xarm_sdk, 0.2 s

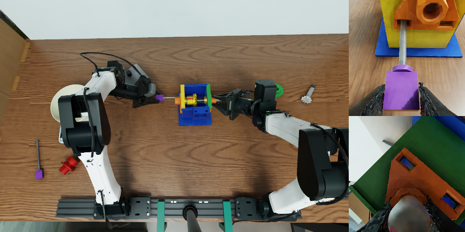R 384 -94 97, 41 81 -41, -69 -1 -72, 27. L 412 137 69, 2 -85 -53, -100 -2 0, 26. Camera 68 33 799, 34 4 -94, 0 -100 -4
right.set_servo_cartesian([384.2, -93.5, 97.1, -119.8, 33.9, -44.6])
right.set_gripper_position(248)
left.set_servo_cartesian([412.1, 136.6, 69.1, 179.7, -57.9, -88.4])
left.set_gripper_position(236)

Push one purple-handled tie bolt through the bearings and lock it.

right.set_servo_cartesian([384.5, -93.6, 96.9, -119.7, 33.9, -44.5])
right.set_gripper_position(227)
left.set_servo_cartesian([412.0, 129.9, 68.3, 179.5, -57.9, -88.3])
left.set_gripper_position(0)
